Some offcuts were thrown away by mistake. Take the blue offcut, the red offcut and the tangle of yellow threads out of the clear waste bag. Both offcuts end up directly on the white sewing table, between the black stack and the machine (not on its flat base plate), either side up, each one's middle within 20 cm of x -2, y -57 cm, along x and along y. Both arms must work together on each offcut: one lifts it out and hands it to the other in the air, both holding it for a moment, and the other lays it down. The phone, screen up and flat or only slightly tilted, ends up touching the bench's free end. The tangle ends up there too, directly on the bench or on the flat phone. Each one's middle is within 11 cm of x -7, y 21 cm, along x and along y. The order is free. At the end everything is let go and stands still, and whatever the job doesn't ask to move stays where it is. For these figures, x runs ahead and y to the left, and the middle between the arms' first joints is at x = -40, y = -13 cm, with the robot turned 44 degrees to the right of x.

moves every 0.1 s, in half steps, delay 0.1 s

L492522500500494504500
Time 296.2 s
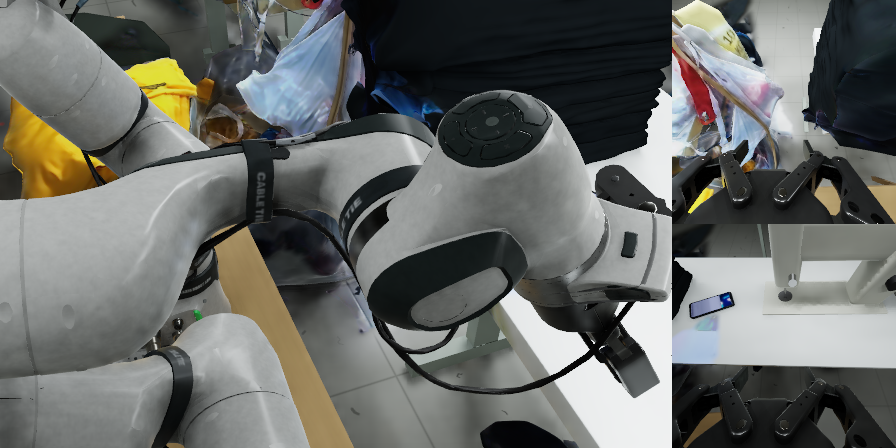C541 R569641363547586518534501406089e422596323 L491640567547587518535501406089e414571445

L484542501500488508500
L478562501501484512500
L476564501501482514500
L474566501501482514500
L474564503501482514500
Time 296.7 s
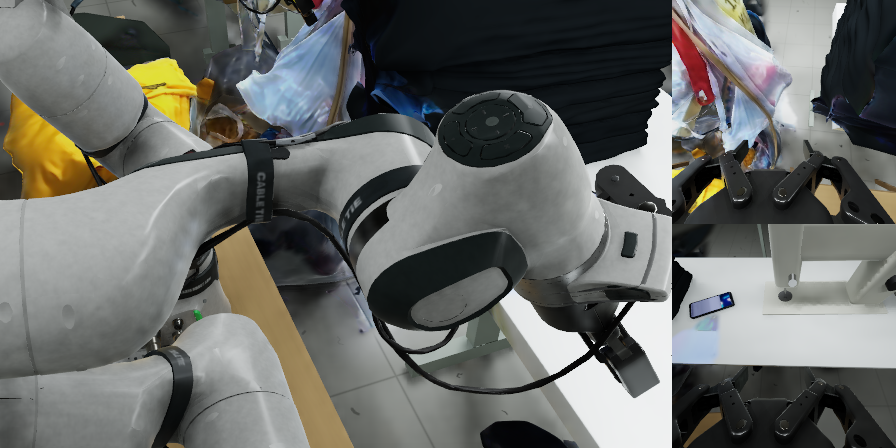C541 R569641363547586518534501406089e422596323 L486653567537590522546503411089e417571444

L476566503501482514500
L476564503501482514500
L476564503501480514500
L474564503501480514500
L474566501501482514500
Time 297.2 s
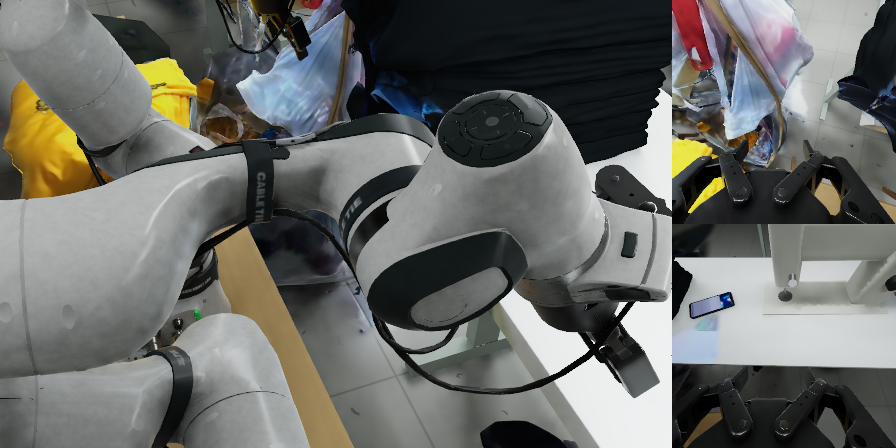C541 R569641363547586518534501406089e422596323 L479671567521594527560509421089e424569445

L474566503501482512500
L474564503501480510500
L476564505499480510500
L476564505500480508500
L476564507502480504500
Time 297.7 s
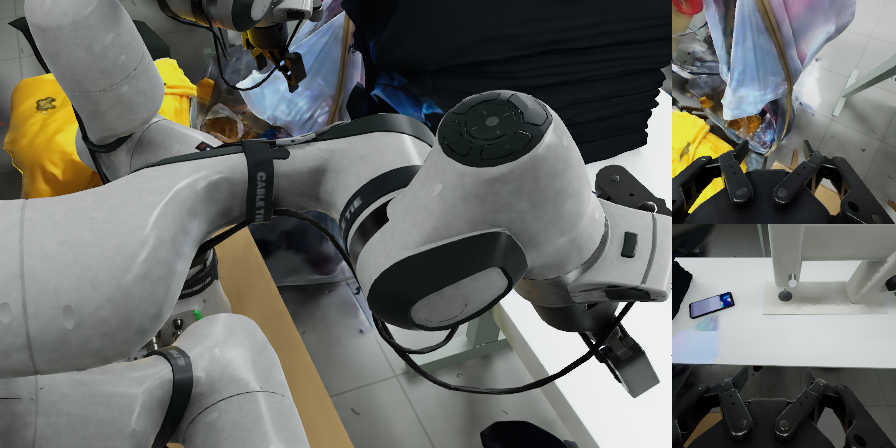C541 R569641363547586518534501406089e422596323 L472688567507596528572515432089e433567453

L476566505502480504500
L476566503500478502500
L478564507500478498500
L477564509502478496500
L476566507502476494500
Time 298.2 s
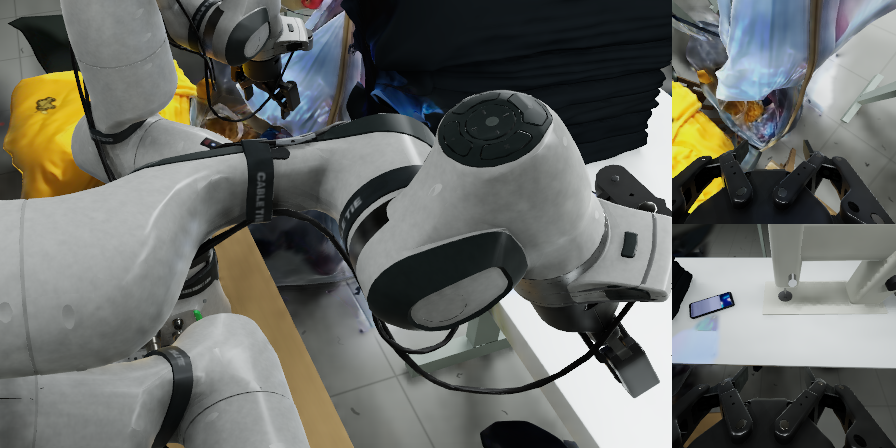C541 R569641363547586518534501406089e422596323 L465705568500596529584515449089e440568466

L479566509502476492500
L481558509503478490500
L479558511503476486500
L477560511503474482500
L484546507503482486500
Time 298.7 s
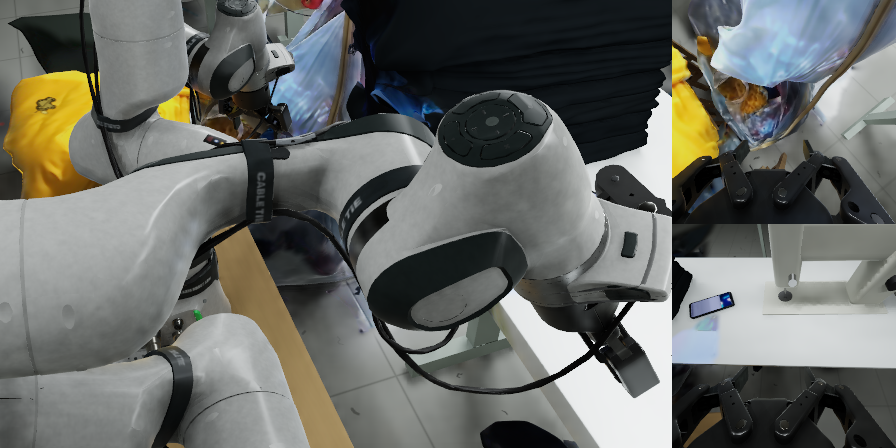C541 R569641363547586518534501406089e422596323 L459722569502595530595507470089e443573482

L488546507503482482500
L485548511503474478500
L483540509503482484500
L492540508503486486500
L501530510503482484500
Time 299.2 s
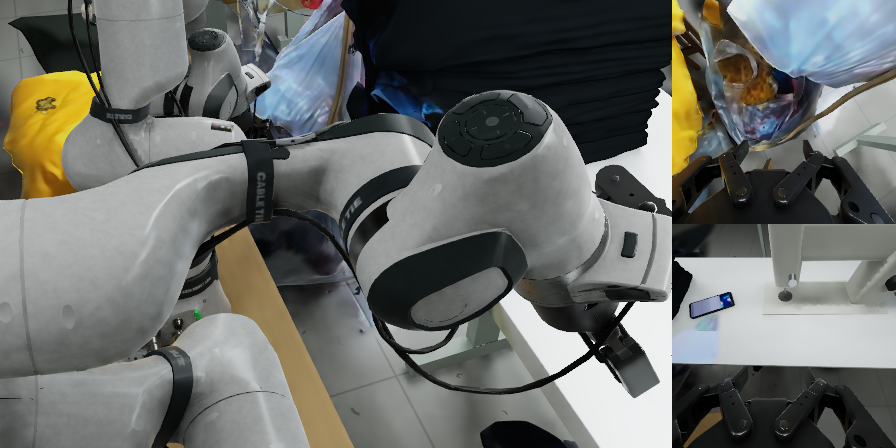C541 R569641363547586518534501406089e422596323 L454734571510594533599493489089e437581499

L485540509503482484500
L490530505503492490500
L502514508502494492500
L500512508500490492500
L492522504500490492500
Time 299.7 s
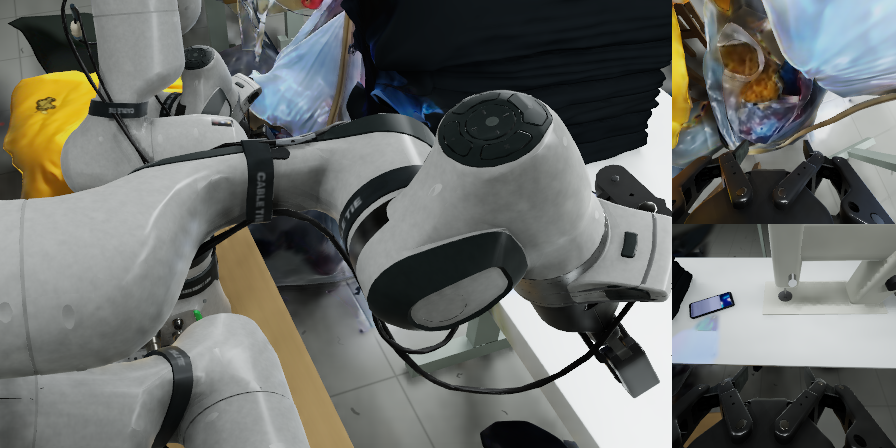C541 R569641363547586518534501406089e422596323 L452741572515592536599483500089e432587506

L496520504502494492500
L500512506502496494500
L500510504500494494500
L498512506500494494500
L498514504502494494500
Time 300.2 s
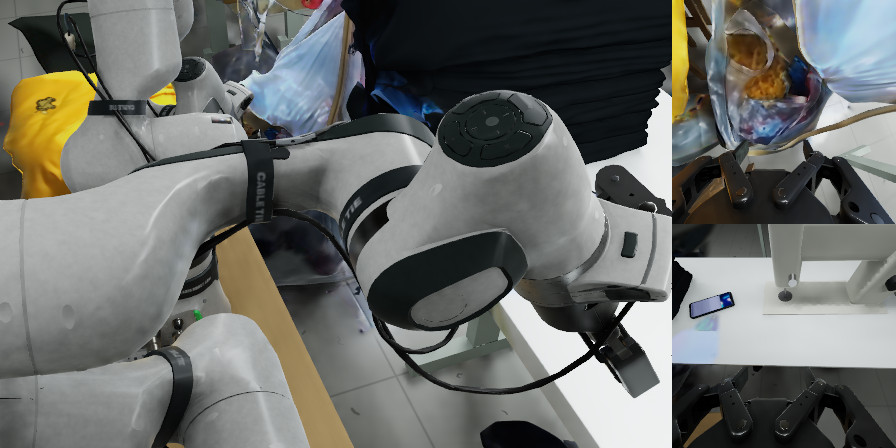C541 R569641363547586518534501406089e422596323 L450745573518591538597478507089e428591511

L498510504
L502504502e484506503
L502498504e488500497
hold
hold
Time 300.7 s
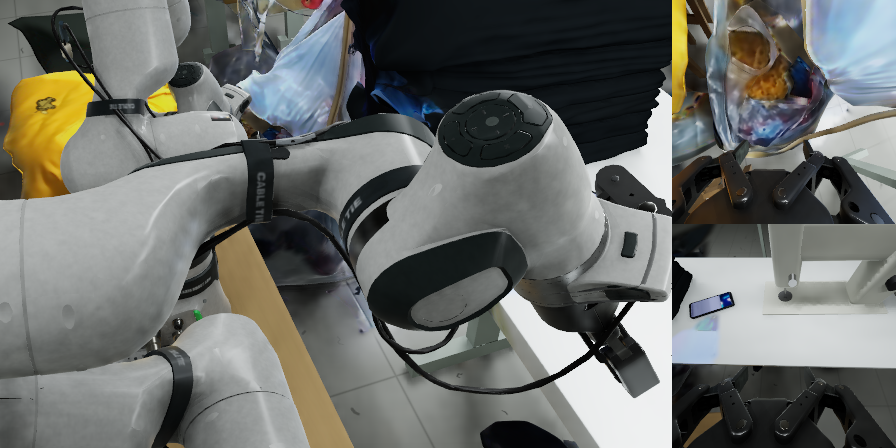C541 R569641363547586518534501406089e422596323 L450746573519590539597476509089e425593512

hold
hold
hold
L507498514502502506460
L516494529505504512460
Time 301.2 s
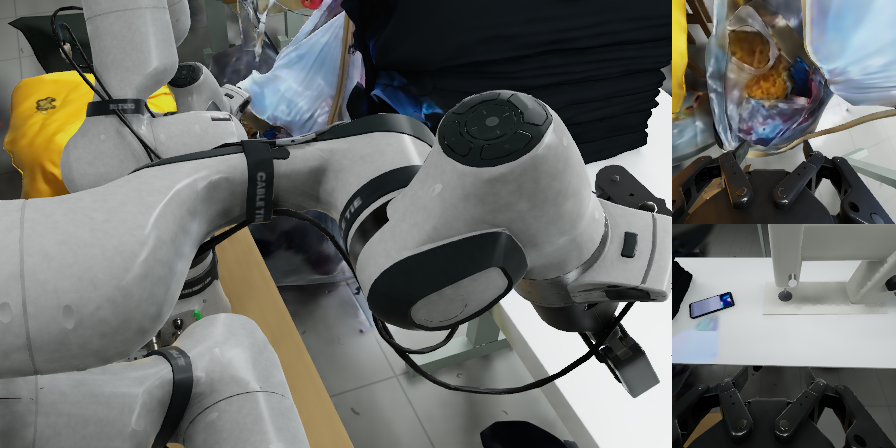C541 R569641363547586518534501406089e422596323 L450746573519590539597476508089e426593512

L529490550509508519460
L535486556511510523460
L521490547509508521465
L526492543507510520474
L529490548507514520483
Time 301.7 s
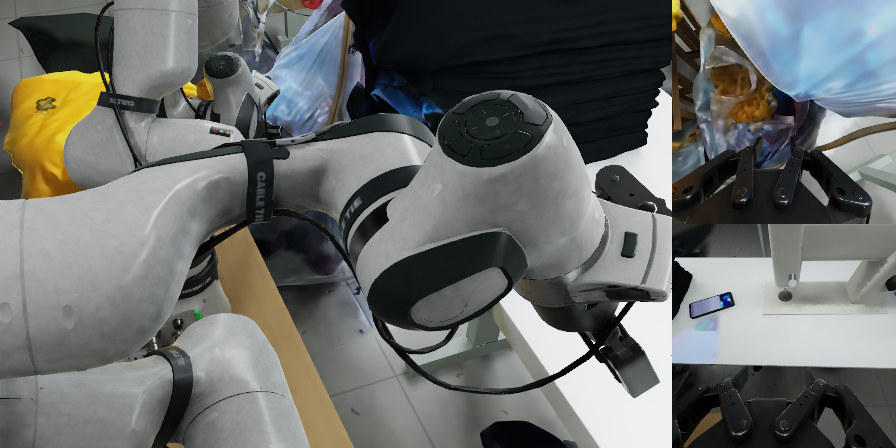C541 R569641363547586518534501406089e422596323 L458744585508589545600492499045e445593513

L526492541505510514493
L530496538503512514500
L522498539503514516500
L522498533503508512500
L521510525502506508500
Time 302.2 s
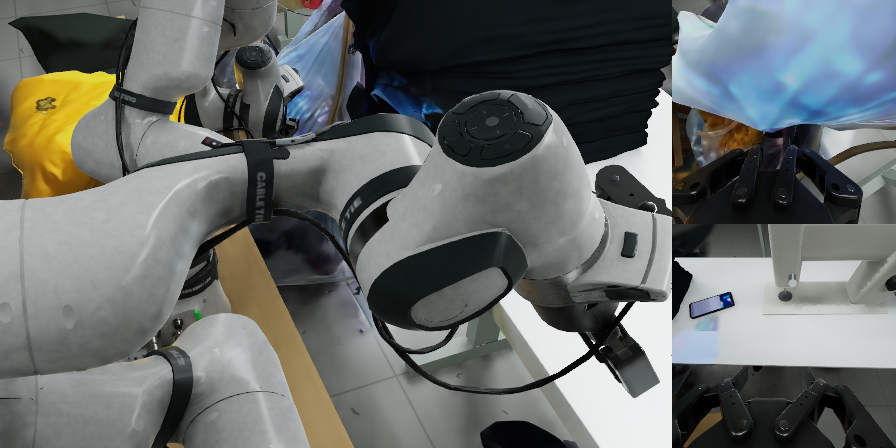C541 R569641363547586518534501406089e422596323 L466741596501587549599506486032e459596512

L505518524502506508500
L505512526502504504500
L507516512
L498520504
L496524508
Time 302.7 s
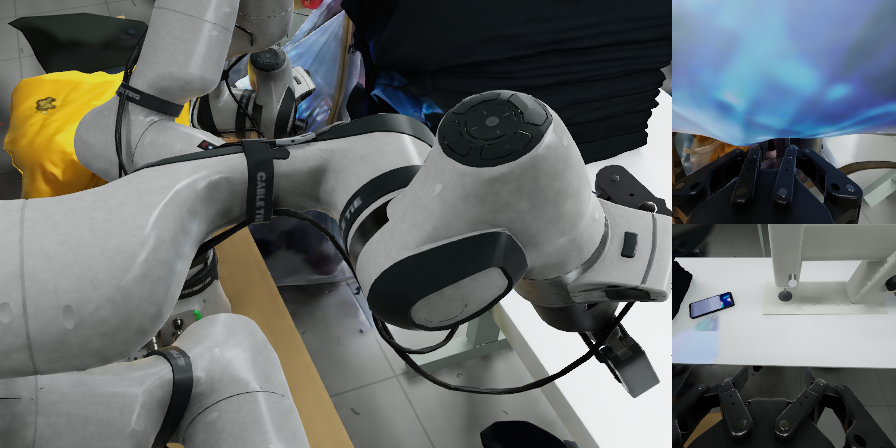C541 R569641363547586518534501406089e422596323 L468745601499586550598511483032e465600514

L502514508
L502508504
L500510504
L500516504
L500518506
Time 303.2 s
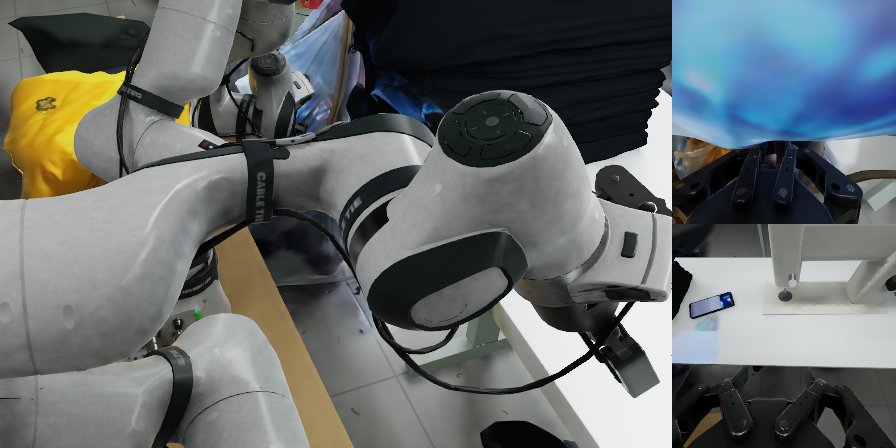C541 R569641363547586518534501406089e422596323 L468748602499586550598511483032e465603516

L502514506
L502508504
L500508500
L500508498
L500506498
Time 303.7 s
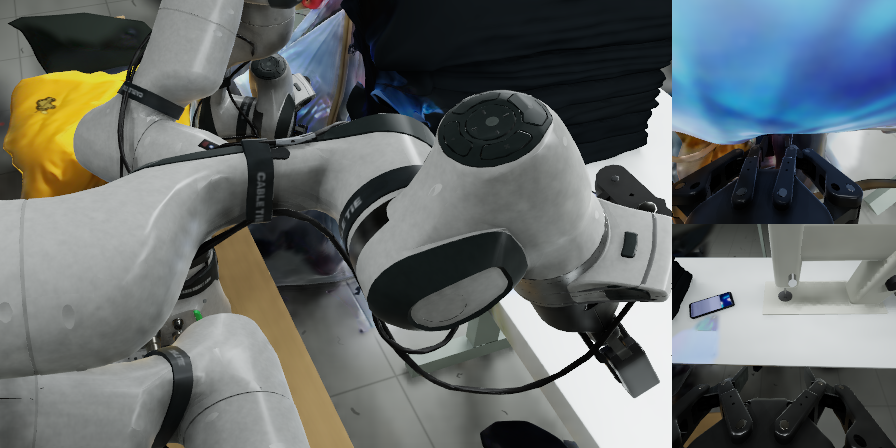C541 R569641363547586518534501406089e422596323 L468749604499586551598511483033e465605518

L500506498
L500506496
L500506496
L500506496
L498506498498500500520
L498508498498500500520
L496508498498500500518
L496504502500500500509
L496498504
